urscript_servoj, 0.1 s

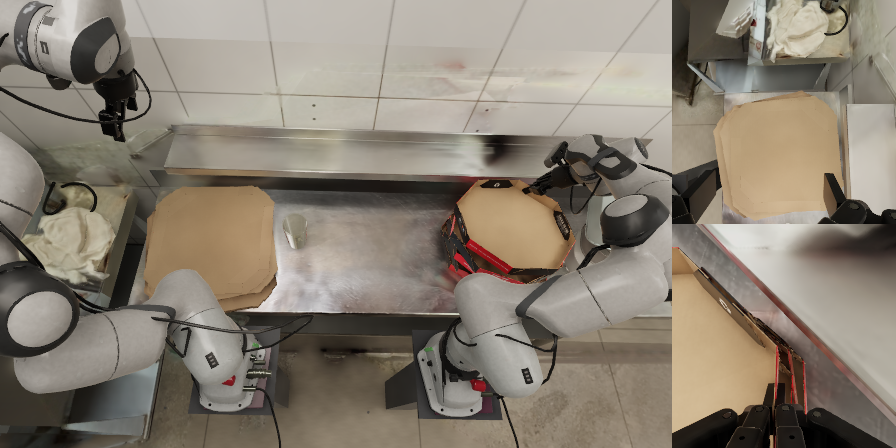R joints -74 51 41 -95 -6 127 -85, 560 -639 183, 18 44 -88, 75 -64 -17, 4. L joints -55 -41 47 -111 44 79 -97, 410 509 619, 1 26 -97, 100 -3 0, 88. Camera -179 39 1284, 47 -1 -88, 2 -100 2
servoj([-1.2901, 0.8911, 0.7212, -1.6597, -0.1051, 2.2163, -1.4899]) # right
rq_move(245) # right
servoj([-0.9534, -0.7220, 0.8180, -1.9313, 0.7700, 1.3755, -1.6953]) # left
rq_move(2) # left

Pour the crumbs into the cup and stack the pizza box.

servoj([-1.2961, 0.8795, 0.7211, -1.6767, -0.1070, 2.2219, -1.4846]) # right
rq_move(255) # right
rq_move(1) # left
